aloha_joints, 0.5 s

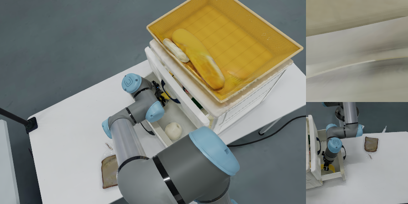R joints 124 -114 -108 -47 67 -260, 600 121 62, 23 -31 -92, -90 -42 -8, 37. Camera 149 0 1053, 39 16 -91, 6 -99 -15
[2.161, -1.990, -1.891, -0.815, 1.175, -4.543, 0.42]

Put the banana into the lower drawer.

[2.170, -2.027, -1.918, -0.758, 1.131, -4.534, 0.00]
